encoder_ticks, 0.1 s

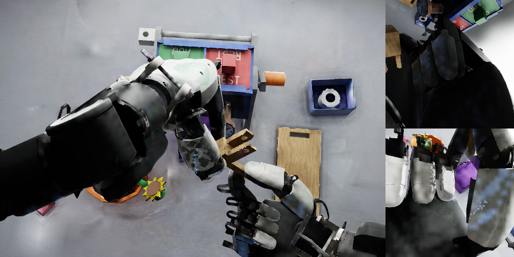R joints -51 -54 49 125 -32 -9, 368 -27 217, 87 45 20, 24 -73 63, 8, tips 44 89 65, 45 56 70, 27 74 5, 40 74 -9, 51 73 -27. L joints -13 -70 51 26 70 -11, 379 10 260, -24 -86 -46, 89 -1 -45, 24, tips 36 -98 69, 35 -46 70, 12 -75 5, 24 -76 -10, 38 -78 -26. Camera 229 24 890, 27 3 -96, 11 -99 0
1473,1435,2601,3466,1685,1945,8,44,89,65,45,56,70,27,74,5,40,74,-9,51,73,-27,1895,1251,2633,2345,2842,1921,24,36,-98,69,35,-46,70,12,-75,5,24,-76,-10,38,-78,-26

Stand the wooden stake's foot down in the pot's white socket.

1476,1437,2601,3456,1683,1952,30,44,94,66,45,52,72,27,74,5,40,74,-9,51,73,-27,1895,1251,2632,2343,2840,1924,0,36,-98,69,35,-46,71,12,-75,5,24,-76,-10,38,-78,-26
